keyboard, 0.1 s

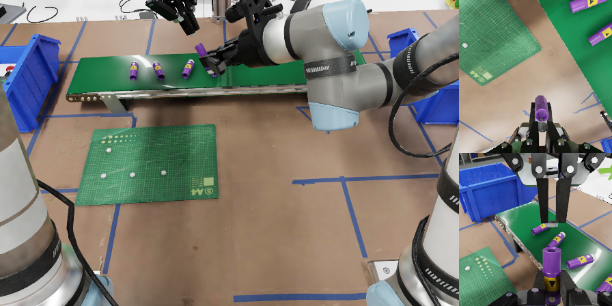R -48 429 623, -73 50 46, 53 0 85, 18. L -79 369 643, 42 87 -27, 53 0 85, 10. Camera 631, 0 76 65, 100 1 0

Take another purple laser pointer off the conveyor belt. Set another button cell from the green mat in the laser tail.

R> x17 L> d1 f3 s1 x10
